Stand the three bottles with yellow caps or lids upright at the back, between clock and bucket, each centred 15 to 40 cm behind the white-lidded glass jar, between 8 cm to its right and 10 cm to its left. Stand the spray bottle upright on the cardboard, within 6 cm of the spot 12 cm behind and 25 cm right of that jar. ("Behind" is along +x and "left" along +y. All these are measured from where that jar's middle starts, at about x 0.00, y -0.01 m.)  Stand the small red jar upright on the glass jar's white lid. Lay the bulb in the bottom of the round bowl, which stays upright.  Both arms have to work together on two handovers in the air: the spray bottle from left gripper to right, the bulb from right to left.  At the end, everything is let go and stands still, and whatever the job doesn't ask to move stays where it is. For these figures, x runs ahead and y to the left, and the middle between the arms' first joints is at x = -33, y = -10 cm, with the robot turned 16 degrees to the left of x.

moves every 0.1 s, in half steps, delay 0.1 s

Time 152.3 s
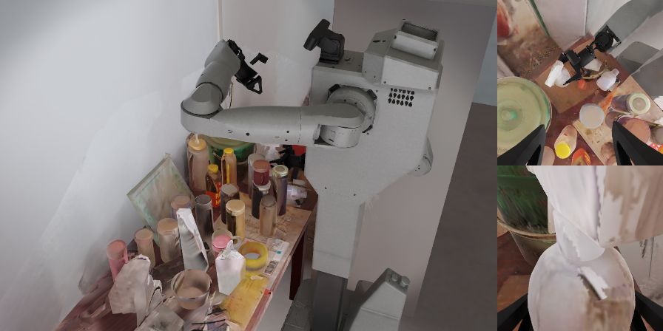C534 R522825733414522546547500588071e661782660 L505722700549583525546499411056e460688580

R500508500
R500506500
R500506500
R502508499
R502506499
R502504499
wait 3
R500502500500502500521
R500502500500502500520
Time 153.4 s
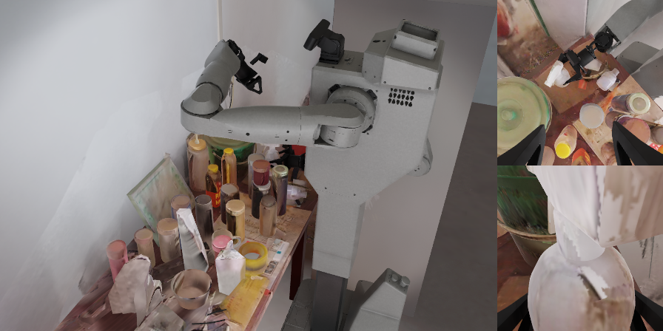C534 R522825733414522546548500588075e661782660 L505722700549583525546499411056e460688580

R500502500500500500516
hold
hold
hold
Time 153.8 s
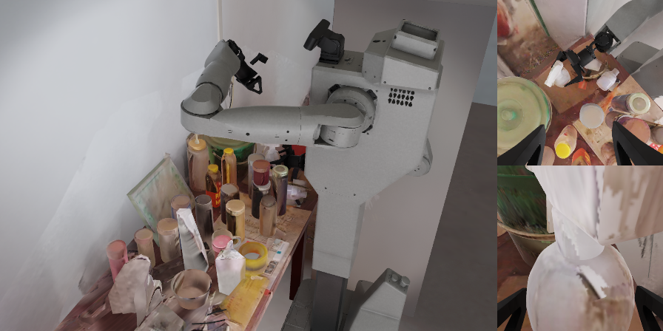C534 R522825733414522547548500588090e662782660 L505722700549583525546499411056e460688580

hold
R512492493
R525486486
R544478476499500496495
R556476469495500493495
R564476466490502485479
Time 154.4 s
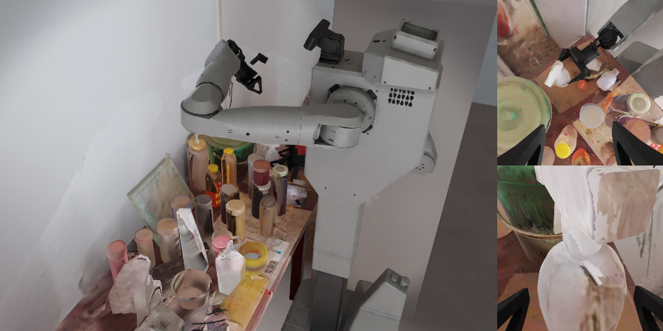C534 R527822730414523546547500588086e666778658 L505722700549583525546499411056e460688580

R566480465486502480482
R565478463485502478473
R564480461485500478483
R558486455485496478492e555444491
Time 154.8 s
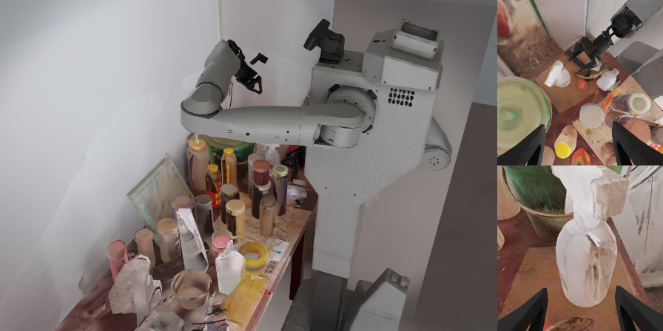C534 R538818723419539543548502588052e676769653 L505722700549583525546499411056e460688580

R552492447485492478500
R543502442485484478500
R536510434482480477500
R533516433481478475500
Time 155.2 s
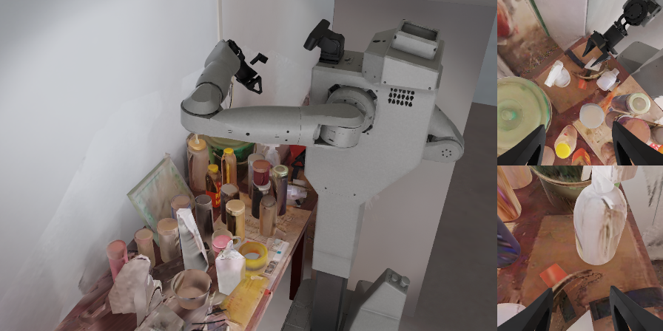C534 R547817712424556533542505591048e684760651 L505722700549583525546499411056e460688580

R531518432479478474500
R528516435480482476500e452494379
R529518439477484475500
R523514450481488480500e471496438
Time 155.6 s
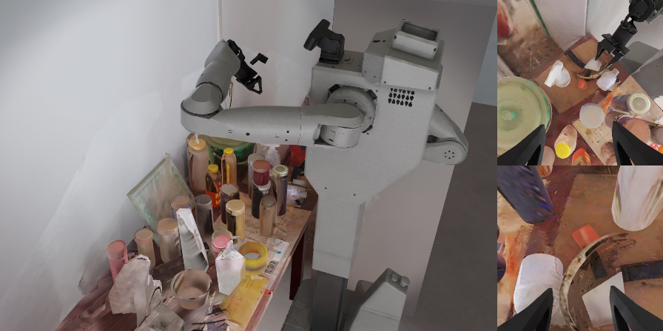C534 R552821699430571512528511595048e684757643 L505722700549583525546499411056e460688580

R514508466488494486500
R513506473491490488500
R513508473491488488500
R508504477493490492500
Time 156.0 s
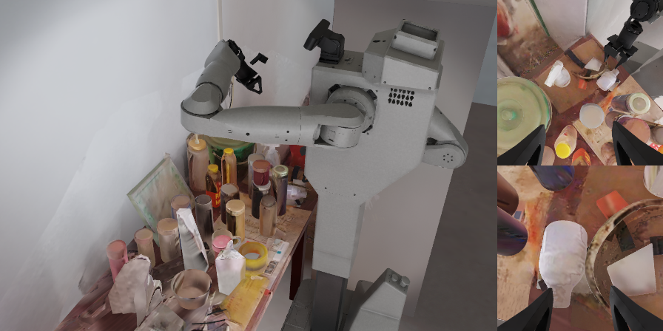C534 R556824692439579501523517596048e681757638 L505722700549583525546499411056e460688580

R505502485496496495500
R504500490497496497500
R506502487496496495500e514500531
R505502485496494495500e517500536
